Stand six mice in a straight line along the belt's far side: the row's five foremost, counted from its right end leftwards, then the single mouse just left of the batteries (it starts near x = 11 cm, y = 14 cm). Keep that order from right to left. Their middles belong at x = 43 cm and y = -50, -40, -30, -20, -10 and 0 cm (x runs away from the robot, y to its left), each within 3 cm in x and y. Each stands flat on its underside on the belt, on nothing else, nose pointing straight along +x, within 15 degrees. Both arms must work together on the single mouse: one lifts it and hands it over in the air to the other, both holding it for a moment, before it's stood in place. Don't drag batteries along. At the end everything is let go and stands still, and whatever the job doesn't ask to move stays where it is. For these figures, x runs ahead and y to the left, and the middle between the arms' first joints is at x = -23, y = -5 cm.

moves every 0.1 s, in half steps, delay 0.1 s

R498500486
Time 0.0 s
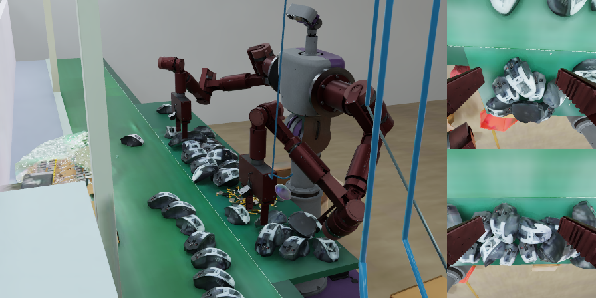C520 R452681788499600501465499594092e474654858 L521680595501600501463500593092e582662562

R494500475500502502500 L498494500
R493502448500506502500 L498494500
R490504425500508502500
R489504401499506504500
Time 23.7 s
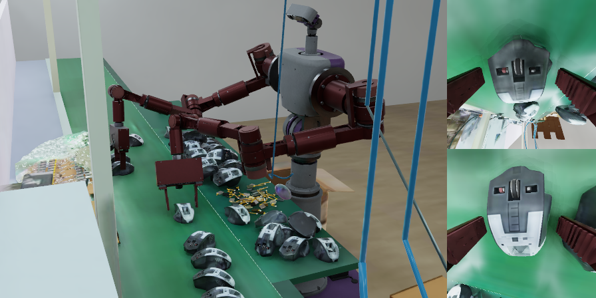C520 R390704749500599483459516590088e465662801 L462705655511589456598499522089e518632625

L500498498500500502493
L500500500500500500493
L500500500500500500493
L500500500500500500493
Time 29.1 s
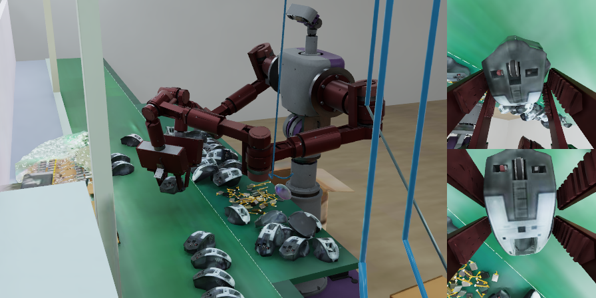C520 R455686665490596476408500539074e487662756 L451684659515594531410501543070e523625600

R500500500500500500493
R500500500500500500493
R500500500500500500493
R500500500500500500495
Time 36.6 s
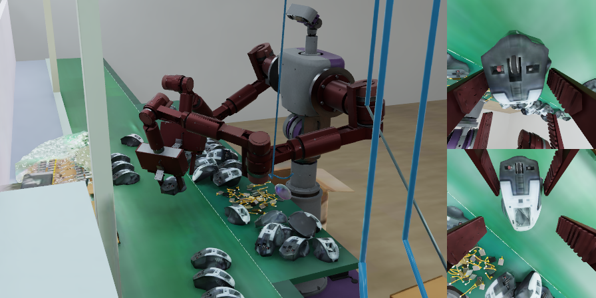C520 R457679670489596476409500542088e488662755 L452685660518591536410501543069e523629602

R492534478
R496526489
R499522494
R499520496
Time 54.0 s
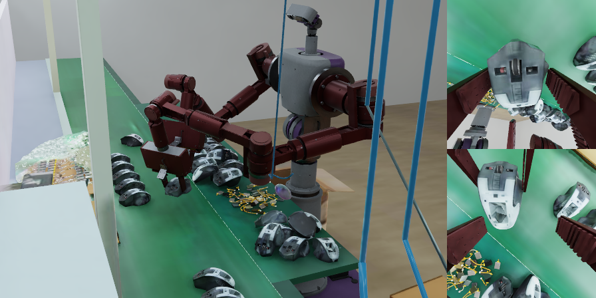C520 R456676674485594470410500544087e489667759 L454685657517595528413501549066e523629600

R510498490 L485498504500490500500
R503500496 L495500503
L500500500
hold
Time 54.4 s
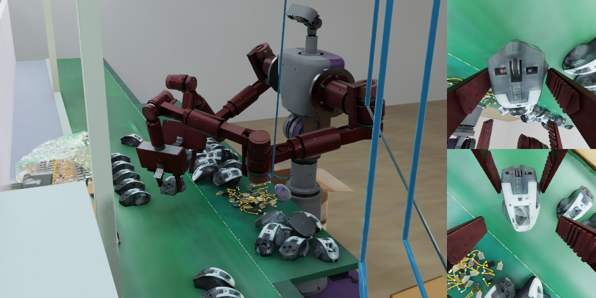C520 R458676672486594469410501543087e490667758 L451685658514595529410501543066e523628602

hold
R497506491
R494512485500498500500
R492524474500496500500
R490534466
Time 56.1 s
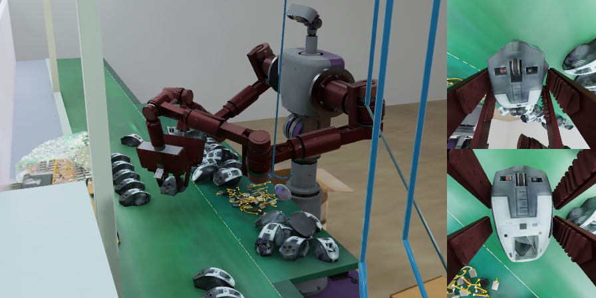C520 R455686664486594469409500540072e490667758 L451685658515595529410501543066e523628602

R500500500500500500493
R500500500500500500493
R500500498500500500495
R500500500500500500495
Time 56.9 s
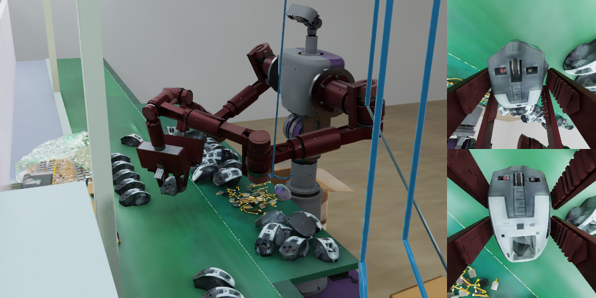C520 R455686664486594469409500541068e490667758 L452685658515595529410501543066e523628602

L500500500500500500522
L500498500500500500522
L497488493500500500507
L494480487
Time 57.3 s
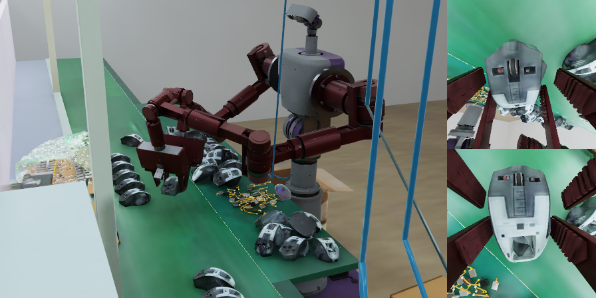C520 R455686664486594469409500540068e490667758 L451684658514595529410501543088e522628602

L487456467
L484436453
R492504499500508500500 L518456428496512501500
R483508495500514500500 L556484408493524505500
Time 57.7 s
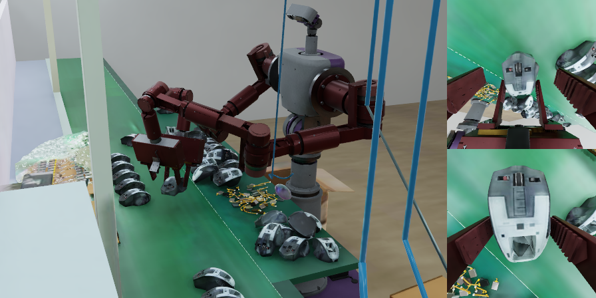C520 R455686664486594469409500542068e490666757 L451674648515595528411500546088e524624597

R462518487500528500500 L574502397491528505500
R442524482500542500500 L580508398491528505500
R425532477500556502500 L582512398491528507500
R413538473500566502500 L582512398493528507500
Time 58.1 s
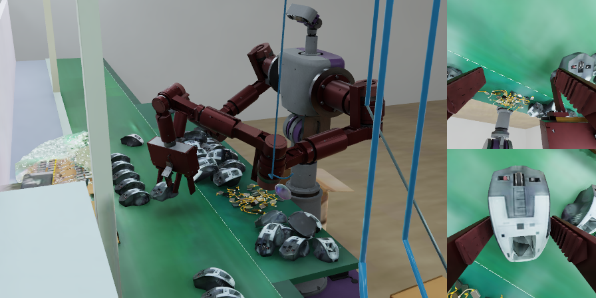C520 R445691661479594474423500563068e490664754 L465675630516597519422501562088e533626582

R419538474500562500500e490448462 L572510411493526505500
R427534477500554500500e489438460 L562508423493522505500e560526447
R454534486502532502500 L541506448497514504500e542522467
R483538493500512500500 L526506466498508502500
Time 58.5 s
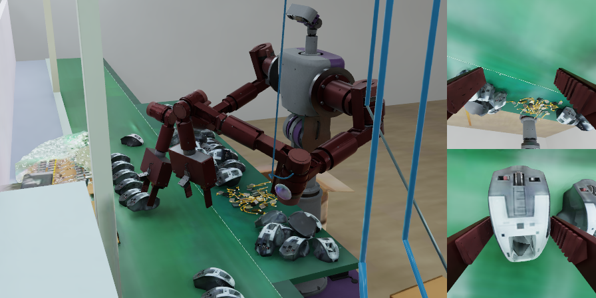C520 R428700657469594486458499591068e489655747 L480677611514598511434501575088e546630568

R496532497 L513502486
R500522500 L505500497
R500508500500500500521
R500502500500500500521
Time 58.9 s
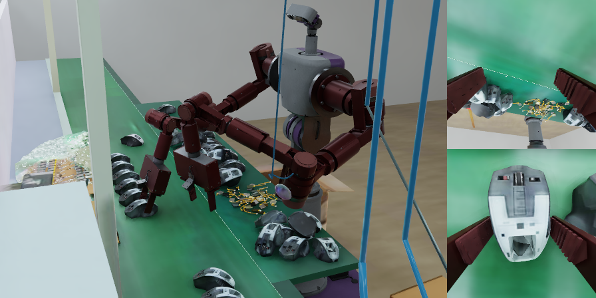C520 R428705656469594486459500591081e490654746 L481677609514598510436501577088e548631566

R500500500500500500507
hold
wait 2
R500486500
R500474500
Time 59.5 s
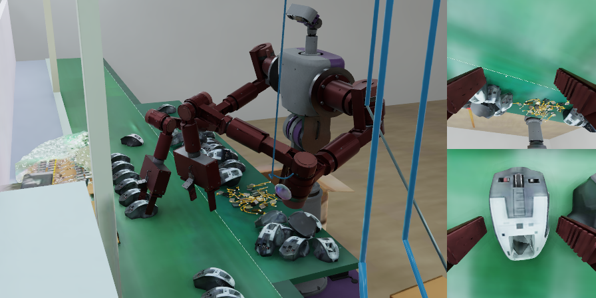C520 R428704656469594486459500591088e490654746 L481677609514598510436501577088e548631566

R500448500
R500424502
R524416524
R551418547
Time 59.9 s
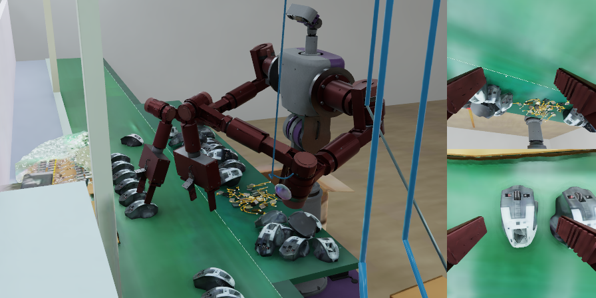C520 R430690658469594486459500591088e488652746 L481677609514598510436501577088e548631566

R556436552
R550448549
R536468537
R523482522
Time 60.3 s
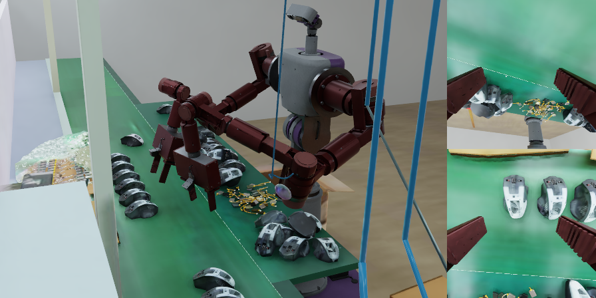C520 R441678667469594485458500591088e488657749 L481677609514598510436501577088e548631566

R509492510
hold
hold
hold
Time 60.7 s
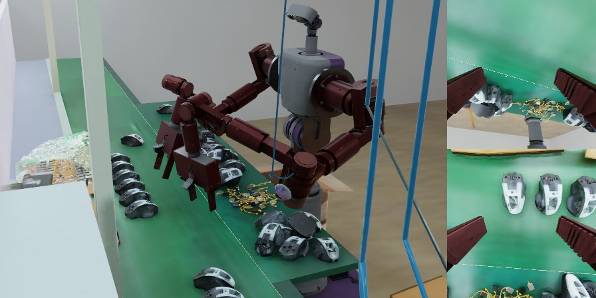C520 R442677668469594486458500591088e488658750 L481677609514598510436501577088e548631566

hold
hold
hold
hold
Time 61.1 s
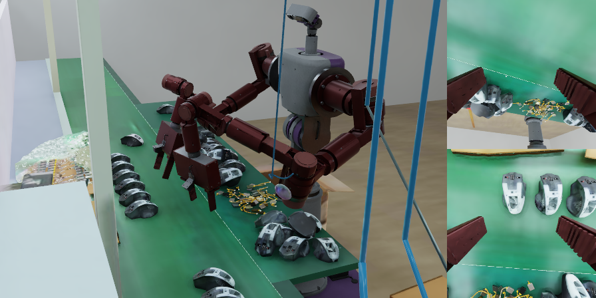C520 R442677668469594486458500591088e488658750 L481677609514598510436501577088e548631566

hold
hold
hold
hold
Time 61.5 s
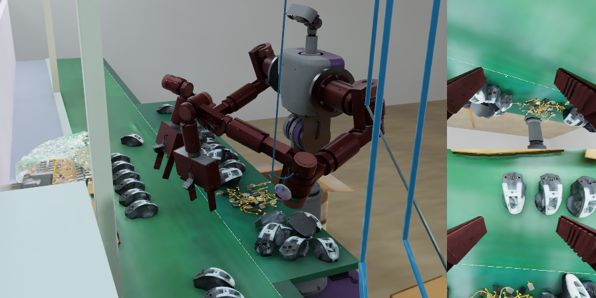C520 R442677668469594486458500591088e488658750 L481677609514598510436501577088e548631566

hold
hold
hold
hold
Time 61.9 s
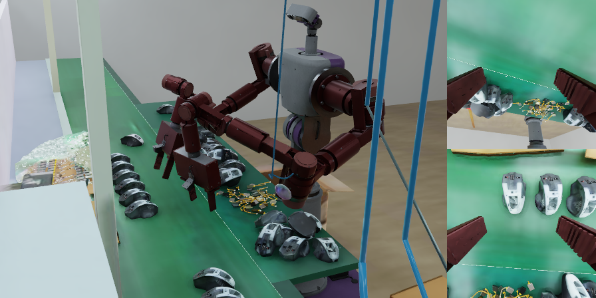C520 R442677668469594486458500591088e488658750 L481677609514598510436501577088e548631566

done
